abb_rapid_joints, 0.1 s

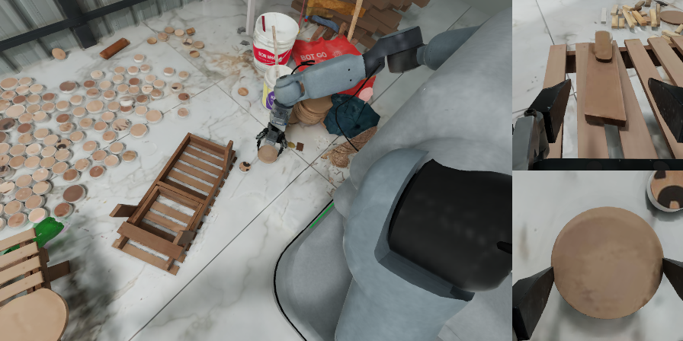R joints -20 57 -54 71 -11 -3 -56, 363 -105 54, -15 26 -95, 87 50 0, 87. L joints 92 -62 -68 -73 -52 -2 -23, 179 862 227, 33 87 -37, 93 -36 0, 66. Camera 84 395 933, 25 -40 -88, -69 -71 13
T_ROB_R: MoveAbsJ [-19.9,57.4,-53.7,71.0,-10.6,-3.2,-56.0], vmax, fine, tool0;
T_ROB_R: g_MoveTo 86.5;
T_ROB_L: MoveAbsJ [92.4,-61.8,-68.1,-73.1,-52.0,-1.5,-22.6], vmax, fine, tool0;
T_ROB_L: g_MoveTo 66.1;

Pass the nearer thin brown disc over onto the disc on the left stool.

T_ROB_R: MoveAbsJ [-19.9,57.5,-53.6,70.9,-10.5,-3.2,-56.1], vmax, fine, tool0;
T_ROB_R: g_MoveTo 74.9;
T_ROB_L: MoveAbsJ [93.1,-62.2,-68.4,-74.4,-52.1,-1.0,-23.1], vmax, fine, tool0;
T_ROB_L: g_MoveTo 66.9;
